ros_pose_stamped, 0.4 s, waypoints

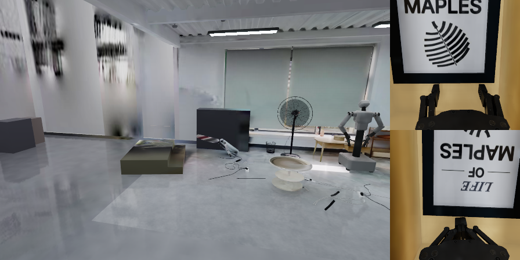R 139 -166 -92, -2 29 -96, 100 7 -1, 0. L 135 63 -88, 0 -29 -96, -100 0 0, 63. Camera -4762 2376 1261, 95 21 -22, 22 -98 0
right_pose: {position: {x: 0.1390, y: -0.1658, z: -0.0923}, orientation: {x: -0.675, y: -0.723, z: -0.098, w: 0.109}}
right_gripper: {position: 0.0000}
left_pose: {position: {x: 0.1352, y: 0.0627, z: -0.0885}, orientation: {x: 0.700, y: -0.699, z: 0.104, w: 0.105}}
left_gripper: {position: 0.0628}

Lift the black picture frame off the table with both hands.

right_pose: {position: {x: 0.1385, y: -0.1595, z: -0.0928}, orientation: {x: -0.671, y: -0.724, z: -0.108, w: 0.121}}
left_pose: {position: {x: 0.1336, y: 0.0565, z: -0.0875}, orientation: {x: 0.697, y: -0.699, z: 0.114, w: 0.114}}
left_gripper: {position: 0.0624}
